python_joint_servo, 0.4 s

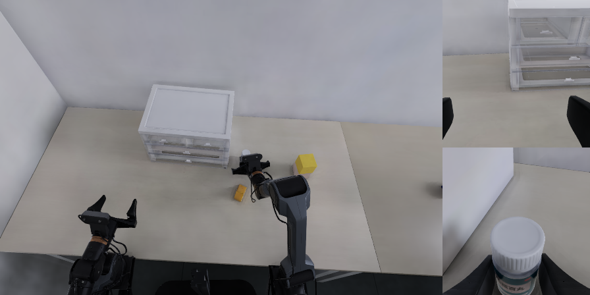R joints 10 124 -47 1 -46 0, 465 -155 34, 86 26 -45, 29 -96 0, 36. L joints -7 0 0 0 18 2, 181 285 193, 97 -6 -22, -7 -100 -2, 98. Camera -105 -49 1016, 53 0 -84, 5 -100 3
right.servo_j([0.179, 2.163, -0.827, 0.016, -0.800, 0.002])
right.gripper.move(0.036)
left.servo_j([-0.130, -0.004, -0.008, 0.001, 0.314, 0.027])
left.gripper.move(0.098)

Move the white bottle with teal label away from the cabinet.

right.servo_j([0.174, 2.177, -0.838, 0.010, -0.825, 0.006])
right.gripper.move(0.025)
